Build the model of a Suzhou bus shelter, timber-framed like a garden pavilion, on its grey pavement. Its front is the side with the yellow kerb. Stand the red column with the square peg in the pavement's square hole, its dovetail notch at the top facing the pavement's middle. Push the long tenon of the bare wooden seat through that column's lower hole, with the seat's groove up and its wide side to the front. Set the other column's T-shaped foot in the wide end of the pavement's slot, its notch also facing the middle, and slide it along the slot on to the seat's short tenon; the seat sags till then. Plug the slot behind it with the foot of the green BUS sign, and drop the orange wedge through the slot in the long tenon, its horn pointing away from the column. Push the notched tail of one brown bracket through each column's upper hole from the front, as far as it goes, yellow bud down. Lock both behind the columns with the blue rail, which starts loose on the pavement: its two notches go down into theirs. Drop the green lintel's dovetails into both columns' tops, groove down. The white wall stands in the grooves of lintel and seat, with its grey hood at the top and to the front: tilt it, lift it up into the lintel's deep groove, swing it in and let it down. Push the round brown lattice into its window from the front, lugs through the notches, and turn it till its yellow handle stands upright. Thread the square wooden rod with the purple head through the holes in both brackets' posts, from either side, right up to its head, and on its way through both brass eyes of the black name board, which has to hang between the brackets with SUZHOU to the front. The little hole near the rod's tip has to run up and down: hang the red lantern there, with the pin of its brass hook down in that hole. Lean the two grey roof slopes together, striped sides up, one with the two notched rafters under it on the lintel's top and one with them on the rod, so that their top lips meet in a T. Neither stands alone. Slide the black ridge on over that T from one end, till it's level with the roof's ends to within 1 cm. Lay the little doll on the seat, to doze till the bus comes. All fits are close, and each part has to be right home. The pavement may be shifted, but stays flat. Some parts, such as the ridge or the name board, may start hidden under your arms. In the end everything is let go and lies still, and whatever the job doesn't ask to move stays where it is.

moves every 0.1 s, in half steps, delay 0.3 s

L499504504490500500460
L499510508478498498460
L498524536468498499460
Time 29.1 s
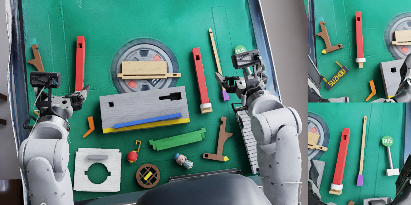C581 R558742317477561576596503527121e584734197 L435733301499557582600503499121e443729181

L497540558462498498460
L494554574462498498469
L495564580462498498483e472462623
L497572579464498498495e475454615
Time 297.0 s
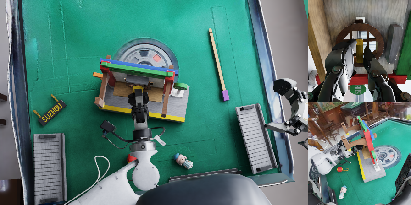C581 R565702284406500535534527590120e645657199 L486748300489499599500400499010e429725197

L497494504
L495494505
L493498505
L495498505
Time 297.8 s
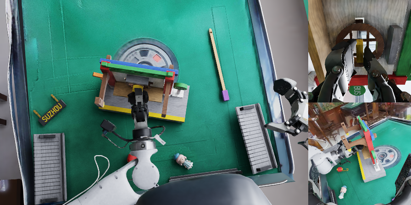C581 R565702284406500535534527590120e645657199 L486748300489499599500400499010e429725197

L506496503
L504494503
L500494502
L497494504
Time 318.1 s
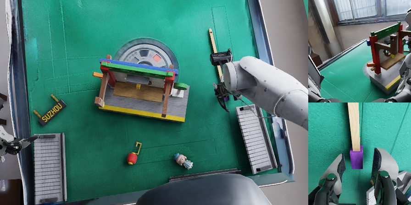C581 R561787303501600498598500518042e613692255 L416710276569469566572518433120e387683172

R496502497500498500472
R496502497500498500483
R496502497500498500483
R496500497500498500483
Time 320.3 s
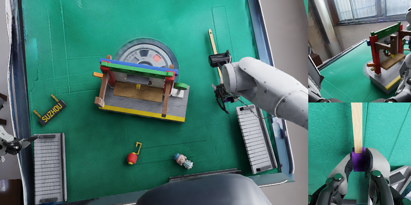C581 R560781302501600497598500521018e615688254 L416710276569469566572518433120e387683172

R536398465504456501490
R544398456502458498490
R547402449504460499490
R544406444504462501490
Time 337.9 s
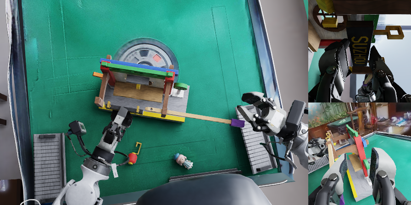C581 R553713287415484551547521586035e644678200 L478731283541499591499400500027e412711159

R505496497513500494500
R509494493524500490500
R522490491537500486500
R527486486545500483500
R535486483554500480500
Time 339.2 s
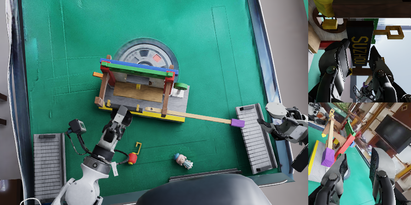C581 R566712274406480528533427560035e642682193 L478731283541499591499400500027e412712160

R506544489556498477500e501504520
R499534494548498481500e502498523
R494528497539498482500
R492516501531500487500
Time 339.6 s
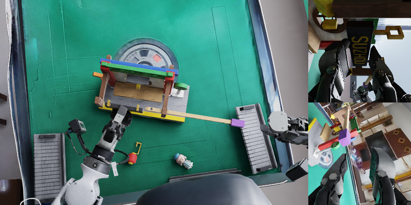C581 R569721270403487520517404521035e642684195 L478731283541499591499400500027e412712160

R491508503524500492500
R494502501513500496500
hold
hold
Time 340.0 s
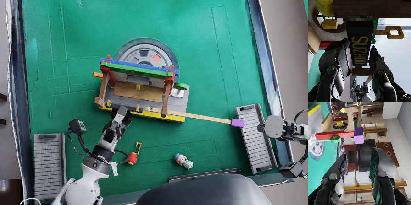C581 R568726270402493516506400498035e642684197 L478731283541499591499400500027e412712160

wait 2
R477498504
R461496506
R465494502
R471496503
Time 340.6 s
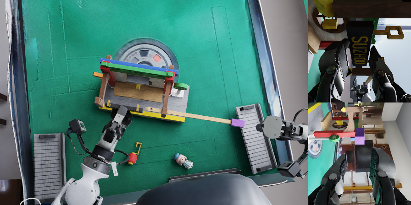C581 R566726271402493517506400496035e642685197 L478731283541499591499400500027e412712160

R473498504
R475496502
R484498501
R486498502
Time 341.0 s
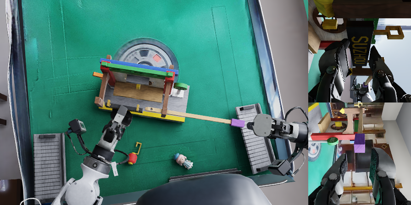C581 R559725271402493517506400496035e642686198 L478731283541499591499400500027e412712160

R486500502
R484498501
R484498501
R486498502
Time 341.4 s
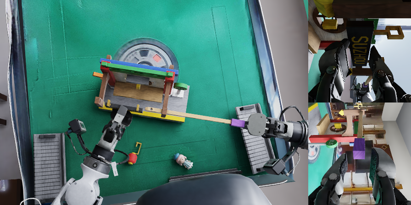C581 R556725272402493516506400496035e641686199 L478731283541499591499400500027e412712160

R490498500
R496500501500500500466
R498500500500500500466
R500500500500500500478
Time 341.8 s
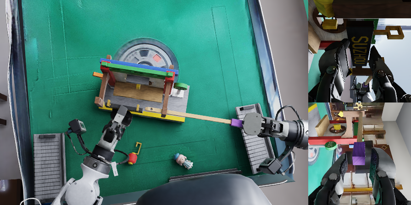C581 R554724272402493516506400496035e641687199 L478731283541499591499400500027e412712160

R500500500500500500483
R500500500500500500483
R500500500500500500483
hold
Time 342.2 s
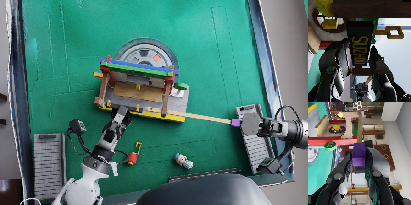C581 R554724272402493516506400496018e641686199 L478731283541499591499400500027e412712160

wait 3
R500494498498502498490 L501502506500502500490
R499488496497502493490 L504504511500504498490
R499486492497502491490 L503502507
R498486489497502491490
R498488489497504491490
R499486492499504494490
R501492494
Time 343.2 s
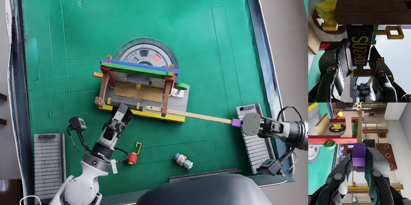C581 R553721271402499519500400497018e642683197 L478732284542499591499400500027e412712161

R494496499
R488500502
R484500501
R488500500
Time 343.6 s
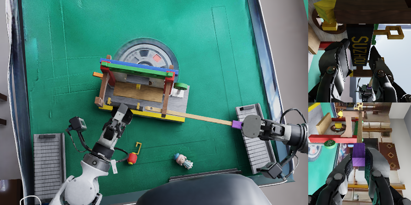C581 R553720270402501521498400497018e642682194 L478732284542499591498400500027e412712161

R492500499
hold
hold
hold
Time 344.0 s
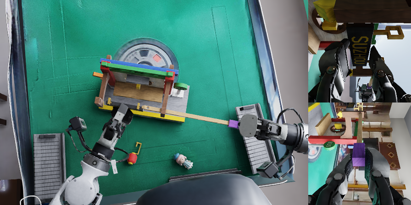C581 R551720271402501521498400497018e643682195 L478732284542499591498400500027e412712161

hold
R496498501 L500498500
R494498501 L500498498
R494500501
R492500501
R492500501
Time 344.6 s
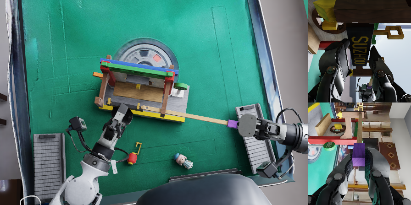C581 R550720271402501520498400497018e643681196 L478731284542499591498400500027e412712161

R492500501
R490500500
R489500502
R491500503
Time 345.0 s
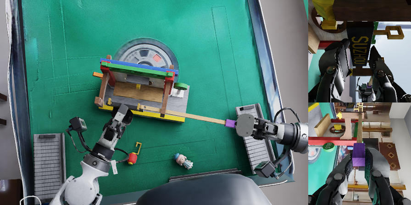C581 R549720271402501520498400497018e643681197 L479731284542499591498400500027e412712161

R492498501
R494498501
hold
hold
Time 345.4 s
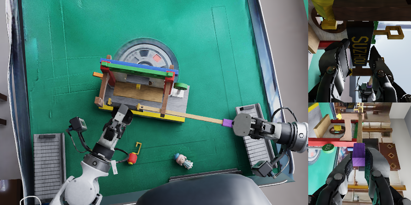C581 R547720271402501520498400497018e643681198 L479731284542499591498400500027e412712161

hold
hold
R492500501 L511500498
R481500503 L521500497
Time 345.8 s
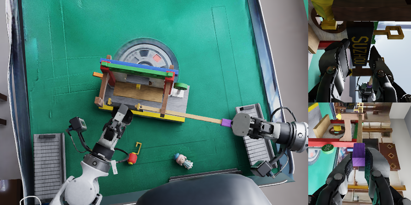C581 R547720271402501520498400497018e643681199 L479731284542499591498400500027e413713161

R475500504 L531500495
R475500504 L531498495501502496490
R486500502 L527498496
L523498498
L518500499
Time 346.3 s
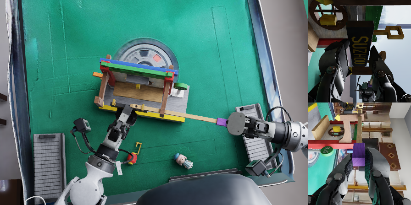C581 R542720272402501520498400497018e643680202 L484731283542499591498400500027e415714161

L512500500
L510500500
L512500500
L516500501
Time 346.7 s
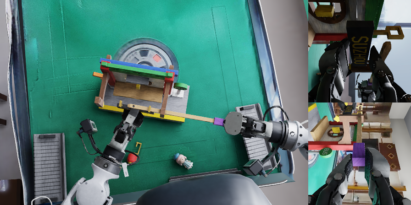C581 R542720272402501520498400497018e643680203 L486731282543498590497400500027e416715161

L514498500
L508498499
L504498501
hold
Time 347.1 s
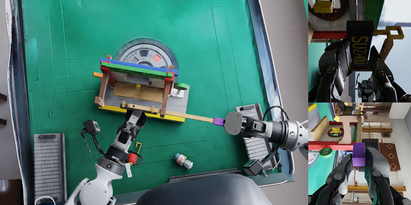C581 R542720272402501520498400497018e643680203 L489732282542498591497400500027e418716161

hold
hold
hold
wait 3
R498500500 L500500500500500498490
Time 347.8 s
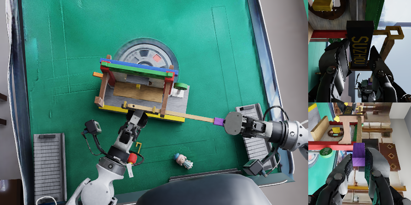C581 R542720272402501520498400497018e643680203 L489731282543498590497400500027e418716161

R496500501 L502500500501498496490
R494500501
R492500501
R492500501
R490500500
R490500500
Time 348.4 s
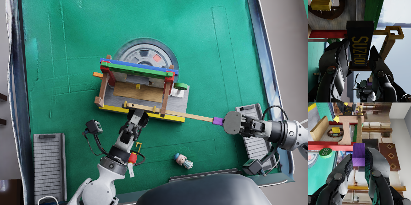C581 R541720273402501520498400497018e643681203 L489731282542497591495400499027e419717161

R490500500
R492500501
R489500502
R494500501
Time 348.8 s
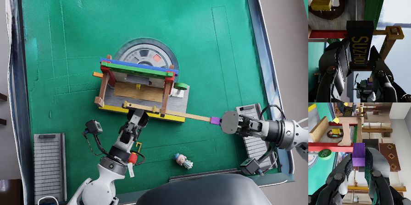C581 R539720273402501520498400497018e643682204 L489731282542497591495400499027e419717161

hold
hold
hold
R485500504
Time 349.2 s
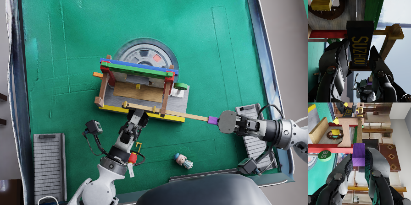C581 R538720273402501520498400497018e642684204 L489731282542497591495400499027e419717161

R473500506 L500500500500502502490
R466498507
R466496509
R468496509
R472496508
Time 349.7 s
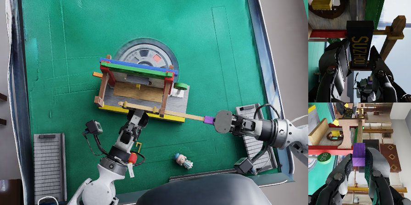C581 R534721274402502520497400498018e641688204 L490732282542498591496400500027e419717161

R479496507
R483496505
R483496505
R483498505
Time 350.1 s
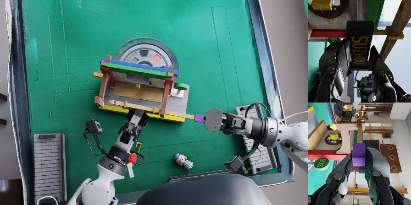C581 R528721275402502520498400497018e638695204 L489732282542498590496400500027e418716161

R485498504
R489498504
R493498505499498504490 L498500500500498502490
R499500506499494504490 L496498497501494504490
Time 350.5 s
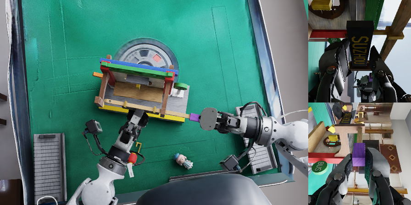C581 R525721275402502520498400497018e637697204 L489731282543498590496400499027e418716161

R499500504
hold
hold
L502504498
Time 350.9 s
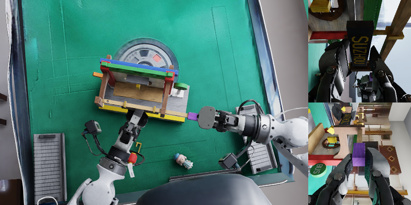C581 R525721276402500517499400497018e635700205 L489731282541498591498400498027e419716161

hold
hold
hold
hold
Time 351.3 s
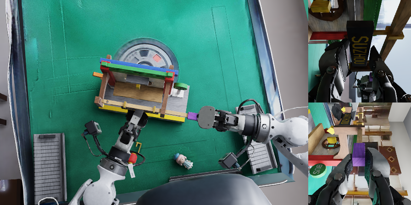C581 R525721276402500517500400498018e635700205 L489731282540498592498400498027e419717160

R498500502
R496498501 L500502498498500498490
R494498501
R494498501
R491496503
R489496502
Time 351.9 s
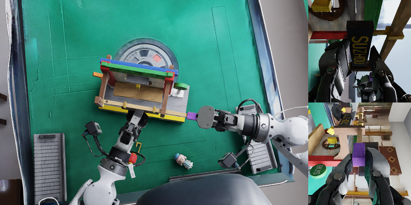C581 R524721276402500517499400498018e635701205 L489731282540498592497400499027e419717160

R489496502
R489496502
R491496503
R491496503
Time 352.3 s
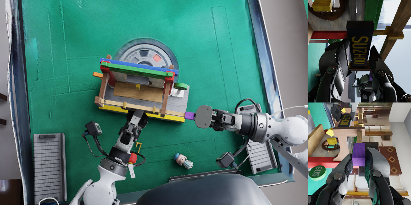C581 R522721276402500517499400498018e634702206 L489731282540498592497400499027e419717160

R494498501
hold
hold
hold
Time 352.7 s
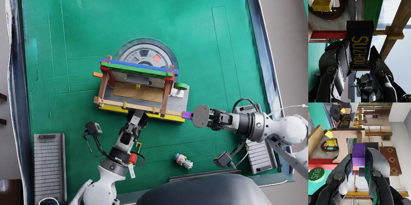C581 R521721277401500517499400498018e633703206 L489731282540498592497400499027e419717160

L500500502500500500518
L500500502500500500518
L500500502500500500515
hold
hold
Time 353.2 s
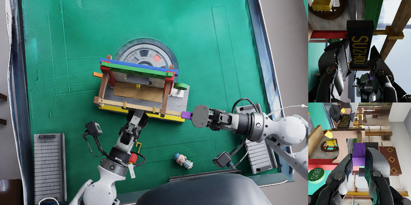C581 R521721277402500517500400498018e633703206 L489731282540498591497400499042e419717160

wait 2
L492500485
L487502469
L485502467
L486502473
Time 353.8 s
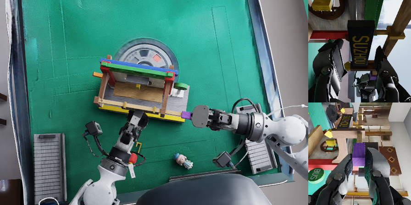C581 R521721277402500517500400498018e633703206 L489731280540498591497400499043e418715159

L489500478
L491500480
L492498485
L492498485
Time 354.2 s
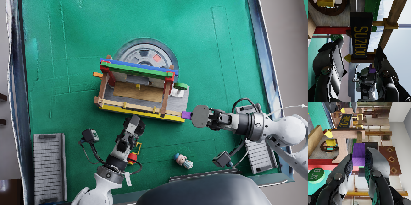C581 R521721277402500517500400498018e633703206 L486732276540498591497400499043e416712156

L492498485
L492500485
L495500491
L497498495
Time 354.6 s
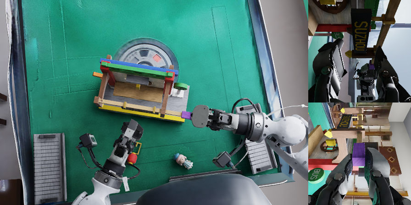C581 R521721277402500517500400498018e633703206 L485732272540498591497400500043e414710154

hold
hold
hold
R496500501496500499490
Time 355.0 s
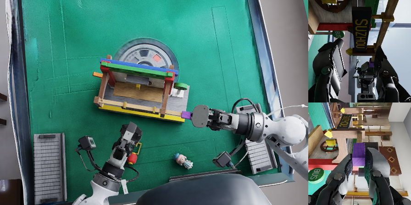C581 R521721277402500517500400498018e633703206 L485732271540498591497400500043e414709153

R494500501490500500490
R492500501502500500490
R490500500517500497490
R489500502502500498490
R489500502483500503490
R490502500496500501490
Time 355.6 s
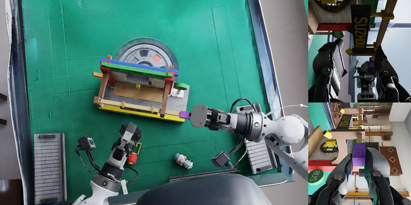C581 R519720277402500517499400495018e632704207 L485732271540498592497400499043e414709153

R490502500515500496490
R489502502502500500490
R489502502483500503490
R490502500496500501490
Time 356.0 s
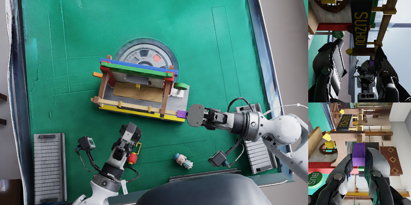C581 R517720277402501517498400495018e631706207 L485731271540498592497400499043e414709153

R490500500517500497490
R490500500502500498490
R491500503483500503490
R490502500496500501490
